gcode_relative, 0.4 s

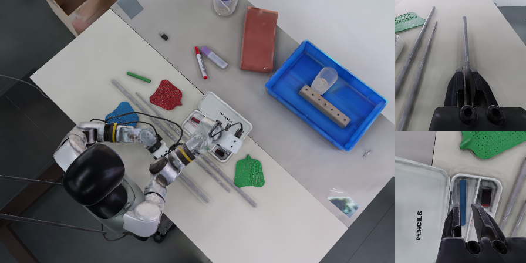R 367 -132 50, 18 -24 -95, -98 -16 -15, 16. L 188 -82 20, -6 -89 -45, -100 7 0, 7. Camera 65 -269 1431, 19 16 -97, 65 -76 1

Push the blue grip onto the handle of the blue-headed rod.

T1 G91 G1 X6.5 Y-6.3 Z-19.4 A0.1 B0.1 C0.1 S15.4
T2 G91 G1 X0.0 Y0.0 Z0.0 A0.0 B0.0 C0.0 S0.2
